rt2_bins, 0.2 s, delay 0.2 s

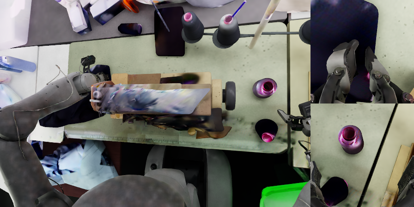R 350 -452 195, 76 30 -58, 36 -93 0, 121. L 494 378 25, 30 10 -95, 24 -97 -3, 9. Camera 305 -196 947, 5 30 -95, 2 -95 -30

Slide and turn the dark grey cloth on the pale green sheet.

0 128 128 128 128 128 128 0 110 122 128 127 127 108 255
